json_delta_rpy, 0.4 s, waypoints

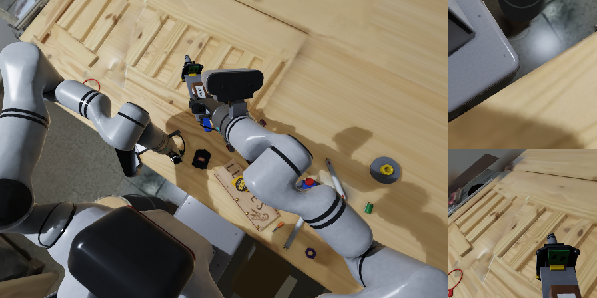R 368 119 246, 26 72 -64, 69 -60 -40, 30. L 221 168 34, 0 -1 -100, 53 85 -1, 18. Camera 228 -95 763, 11 19 -97, 54 -84 -10

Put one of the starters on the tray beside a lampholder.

{"right": {"position": {"x": 0.0, "y": -0.1, "z": -0.1}, "grip": 0.00}, "left": {"position": {"x": 71.0, "y": 21.0, "z": 41.3}, "rotation": {"roll": -11.5, "pitch": -10.3, "yaw": 23.3}, "grip": 0.00}}
